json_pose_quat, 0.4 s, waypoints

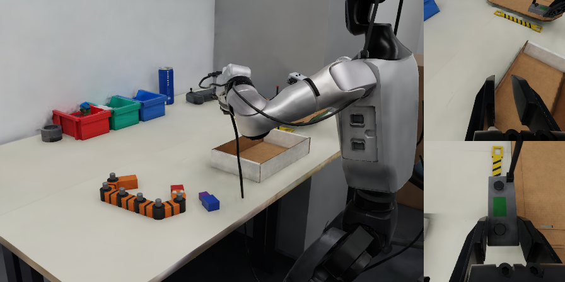R 338 -273 66, 71 3 -71, 5 -100 0, 36. L 339 52 140, 42 -71 -57, -85 -52 2, 21. Camera -319 966 478, 58 -73 -35, -78 -62 0
{"right": {"position": [0.338, -0.273, 0.066], "rotation": [0.008, -0.923, -0.023, -0.383], "gripper": 0.036}, "left": {"position": [0.339, 0.052, 0.140], "rotation": [0.235, 0.774, -0.430, 0.401], "gripper": 0.021}}

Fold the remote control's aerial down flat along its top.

{"right": {"position": [0.321, -0.214, 0.080], "rotation": [0.051, -0.910, -0.120, -0.393], "gripper": 0.000}, "left": {"position": [0.356, 0.007, 0.137], "rotation": [0.274, 0.725, -0.477, 0.414], "gripper": 0.008}}
